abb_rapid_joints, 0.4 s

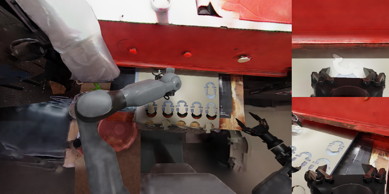R joints 84 -74 -86 116 5 -29 -79, 305 -445 157, 77 32 -55, 39 -92 1, 89. L joints 152 74 -93 -82 -145 13 -54, 579 -4 69, 44 -4 -90, -9 -100 0, 89. Camera 311 128 886, 16 0 -99, -1 -100 0
T_ROB_R: MoveAbsJ [84.3,-74.2,-86.2,116.5,4.6,-28.7,-78.5], vmax, fine, tool0;
T_ROB_R: g_MoveTo 89.4;
T_ROB_L: MoveAbsJ [152.0,74.1,-93.4,-82.0,-144.6,13.5,-53.9], vmax, fine, tool0;
T_ROB_L: g_MoveTo 89.0;

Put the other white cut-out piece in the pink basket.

T_ROB_L: MoveAbsJ [154.1,76.2,-93.3,-77.8,-144.7,12.4,-54.0], vmax, fine, tool0;
T_ROB_L: g_MoveTo 89.4;
